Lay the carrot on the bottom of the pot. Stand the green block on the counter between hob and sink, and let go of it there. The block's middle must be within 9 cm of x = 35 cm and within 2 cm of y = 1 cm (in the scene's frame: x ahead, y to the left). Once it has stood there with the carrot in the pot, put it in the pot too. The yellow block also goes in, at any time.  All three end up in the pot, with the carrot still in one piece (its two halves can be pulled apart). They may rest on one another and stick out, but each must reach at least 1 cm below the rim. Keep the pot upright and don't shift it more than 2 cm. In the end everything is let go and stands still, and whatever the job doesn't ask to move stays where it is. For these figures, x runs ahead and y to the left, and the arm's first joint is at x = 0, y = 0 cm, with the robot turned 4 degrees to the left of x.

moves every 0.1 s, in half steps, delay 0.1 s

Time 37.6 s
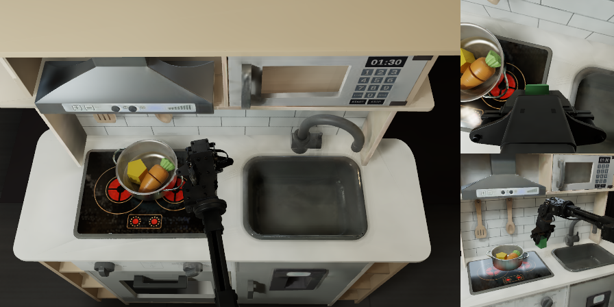C562 R480696341494593537403504475026

R435492513503472503490
R428492519506466502490
R435494513506472502490
R435504515504476502490
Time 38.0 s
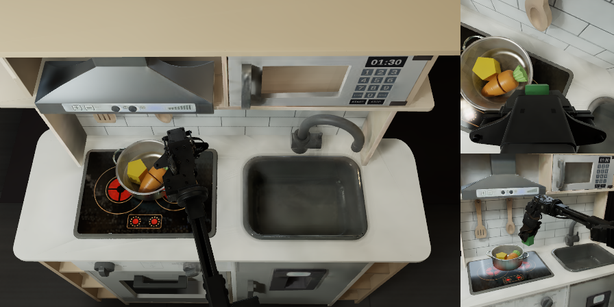C562 R469694345487591538409505458026

R430506522506474502490
R443506515503480503490
R451516512501484503490
R457514514504486502490
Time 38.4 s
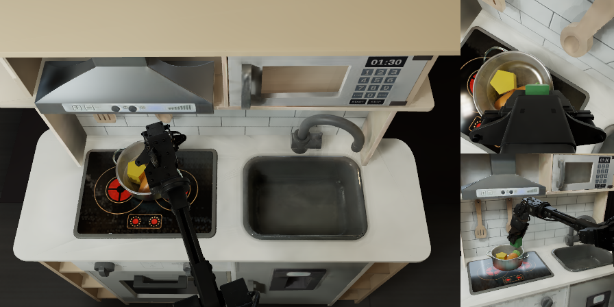C562 R460697350483591538416507447026

R460512511504486502490
R468516508499490502490
R475516507497494503490
R479512504
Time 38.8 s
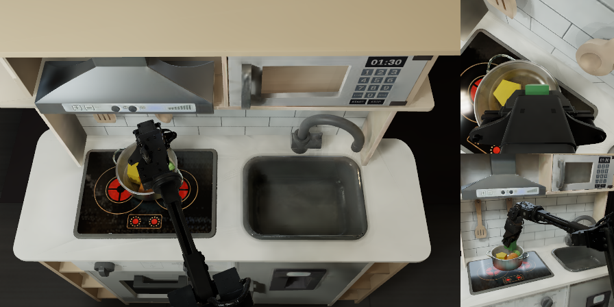C562 R455701352482591536418507443026

R480510500499496502490
R483502499
R483504499499496502490
R487508501496496500490
